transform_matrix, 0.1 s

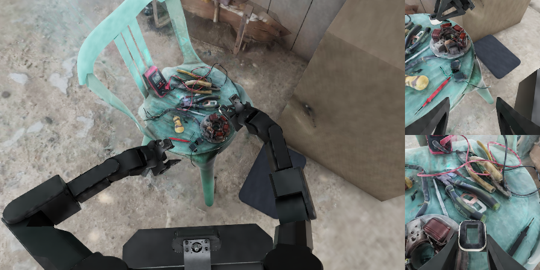R 588 -136 62, 59 57 -57, 69 -72 -1, 30. L 401 64 130, 31 -73 -61, -92 -38 0, 52. Camera 63 -8 1180, 36 -2 -93, -5 -100 1
right matrix: 0.415 0.691 0.591 0.588 0.389 -0.722 0.572 -0.136 0.823 -0.007 -0.569 0.062; gripper: 0.030
left matrix: 0.231 -0.924 0.306 0.401 -0.565 -0.383 -0.731 0.064 0.792 -0.004 -0.610 0.130; gripper: 0.052

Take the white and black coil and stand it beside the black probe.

right matrix: 0.436 0.613 0.658 0.626 0.338 -0.790 0.512 -0.148 0.834 0.000 -0.552 0.062; gripper: 0.019
left matrix: 0.230 -0.924 0.306 0.401 -0.564 -0.383 -0.732 0.064 0.793 -0.004 -0.609 0.130
